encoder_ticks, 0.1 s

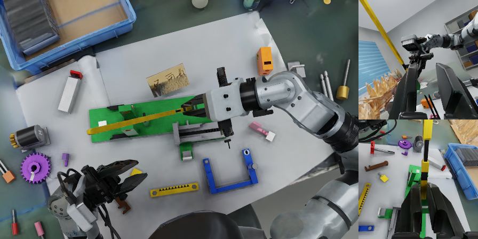R joints -59 -74 20 -22 57 31 53, 270 -48 238, 18 86 -47, 97 -9 21, 7. L joints -13 21 14 -28 -44 -3 -76, 188 68 261, 4 -89 46, -86 -26 -44, 22. Camera 155 4 824, 17 -5 -98, -30 -95 0
1376,1210,2272,1796,2692,2400,2654,7,1895,2289,2212,1732,1546,2013,1178,22

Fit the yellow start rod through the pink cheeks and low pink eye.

1368,1229,2275,1783,2663,2355,2676,0,1896,2313,2185,1726,1536,1997,1194,21
